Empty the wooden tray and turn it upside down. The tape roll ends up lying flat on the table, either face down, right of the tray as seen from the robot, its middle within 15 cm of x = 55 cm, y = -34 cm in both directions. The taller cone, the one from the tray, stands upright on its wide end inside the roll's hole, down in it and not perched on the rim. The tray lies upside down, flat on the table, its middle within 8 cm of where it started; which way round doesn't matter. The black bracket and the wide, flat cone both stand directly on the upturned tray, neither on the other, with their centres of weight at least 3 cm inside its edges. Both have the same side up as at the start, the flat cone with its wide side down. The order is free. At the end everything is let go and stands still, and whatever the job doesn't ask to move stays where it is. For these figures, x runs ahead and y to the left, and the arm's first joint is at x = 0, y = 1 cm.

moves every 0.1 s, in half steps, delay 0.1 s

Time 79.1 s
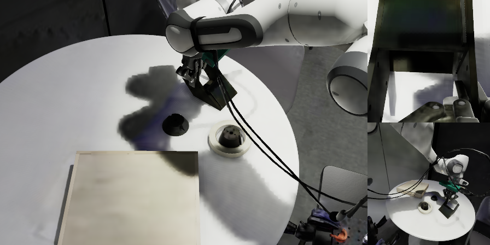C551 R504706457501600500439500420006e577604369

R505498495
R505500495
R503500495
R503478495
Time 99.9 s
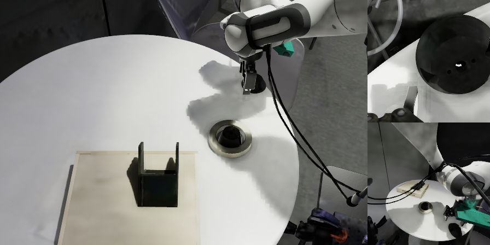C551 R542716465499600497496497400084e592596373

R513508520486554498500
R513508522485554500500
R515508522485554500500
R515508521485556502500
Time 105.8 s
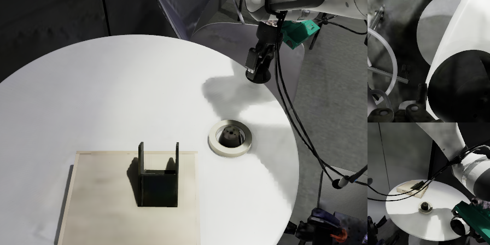C551 R550708468486598484435479427069e597595374

R497498503
R498500501
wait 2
R483474487
R466448472
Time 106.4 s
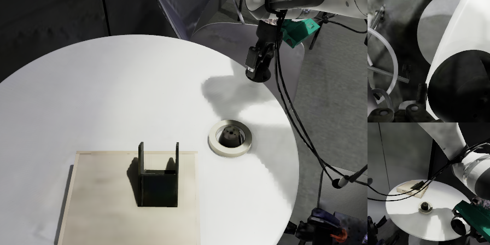C551 R550707468486598484435479427069e597595373

R444414454
R429386438502500499490
R422374428
R419372421
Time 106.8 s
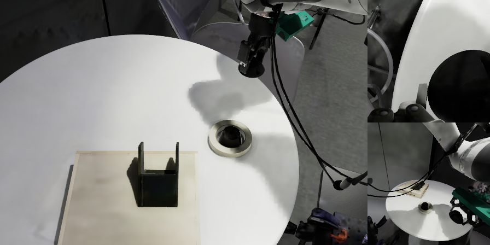C551 R540694462487598485435480427069e597591368

R415384416502500499490
R411398413
R416426420
R422448428502500499490
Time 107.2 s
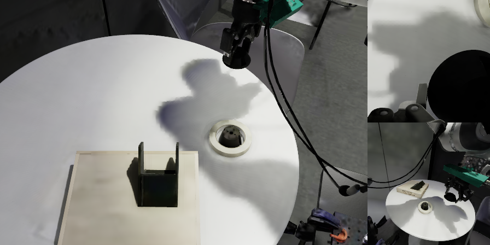C551 R527676449488598486435481427069e598586360

R430464436
R450478454
R448484453
R443486450
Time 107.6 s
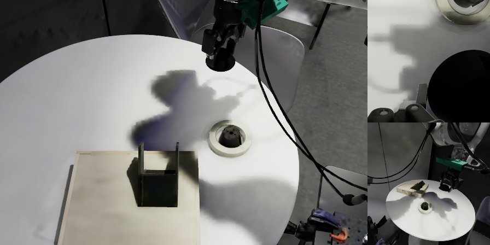C551 R517671441489598487434483427069e597585356

R433486441502500499490
R443488450
R439490447
R438492446
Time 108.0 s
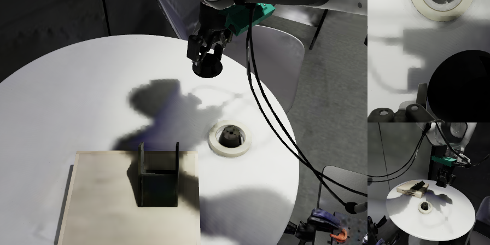C551 R508670433490599487434484427069e596585354

R431492441
R442494452
R438494451502498499490
R435496450
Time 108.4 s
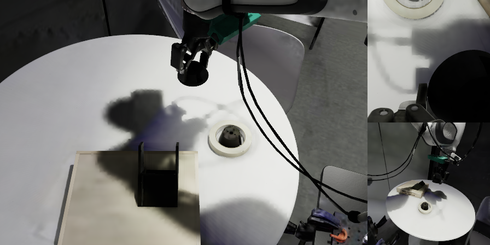C551 R500668425490599488434484426069e594585352

R425496445
R435500456
R433504456502500499490
R429506455
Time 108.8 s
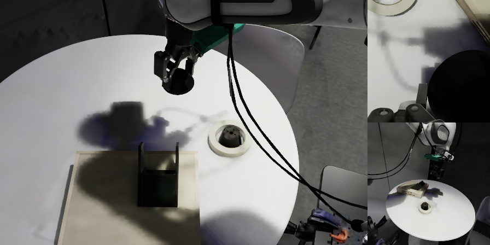C551 R491666416491599489434485426069e592585350

R421506448
R431506457
R429514455
R427520454
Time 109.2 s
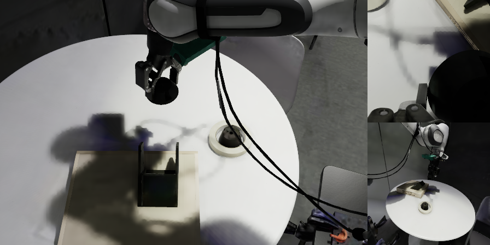C551 R482666409491599490434486426069e588587350

R422526449501498498490
R433524457
R431534457
R428542458
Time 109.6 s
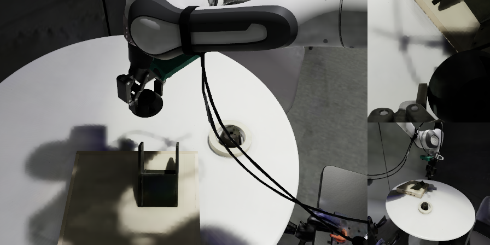C551 R474669401492599490434488426069e583589349

R423550455502500501490
R432546466
R431554465
R431562465
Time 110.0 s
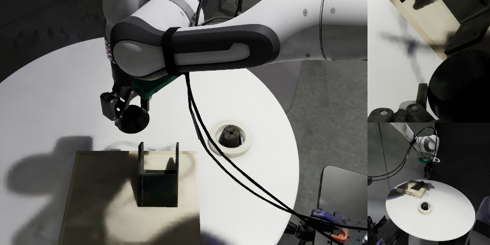C551 R466675393494599491434489426069e578593349

R427570464
R437560471
R436564469501500502490
R434568468
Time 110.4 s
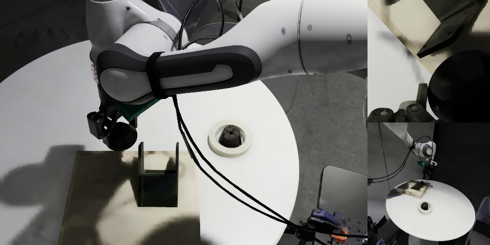C551 R460683388495599491434490426069e573596349

R431572463
R438564469
R443564475
R449558480
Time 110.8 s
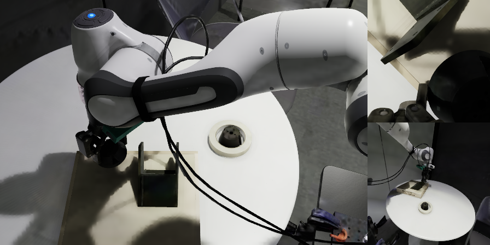C551 R454691383495600491433490426069e568600349

R454554486501500504490
R460548487
R465536491
R472532495
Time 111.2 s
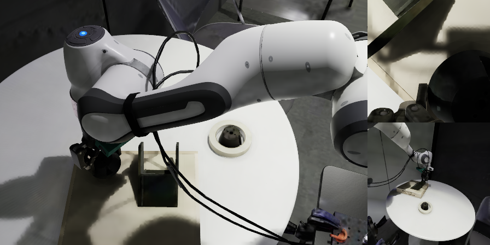C551 R451698381496600492433491426069e565604349

R476530496
R480530499
R480532497
R482534497
